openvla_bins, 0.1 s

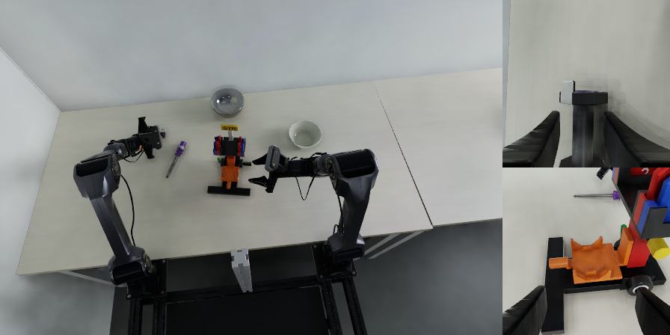R 13 13 1012, -87 7 49, 19 -86 48, 68. L -391 -137 1183, 25 -31 92, 11 95 29, 34. Camera 998, -1 -47 -88

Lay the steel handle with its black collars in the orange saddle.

128 128 128 128 128 128 177 128 128 128 128 128 128 90
